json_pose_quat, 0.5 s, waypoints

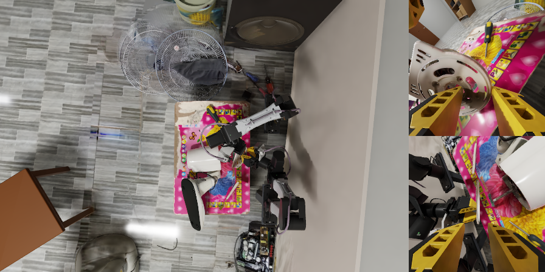R 206 -41 175, -28 42 -86, 81 -37 -45, 36. L 142 -25 60, 82 -40 -42, -58 -62 -53, 45. Camera 357 -47 1529, 0 -4 -100, -100 -4 0
{"right": {"position": [0.206, -0.041, 0.175], "rotation": [0.264, -0.827, -0.496, 0.012], "gripper": 0.036}, "left": {"position": [0.142, -0.025, 0.060], "rotation": [0.043, -0.722, 0.432, -0.539], "gripper": 0.045}}

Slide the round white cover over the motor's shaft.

{"right": {"position": [0.198, -0.039, 0.154], "rotation": [0.263, -0.827, -0.496, 0.011], "gripper": 0.024}, "left": {"rotation": [0.040, -0.725, 0.431, -0.536], "gripper": 0.030}}
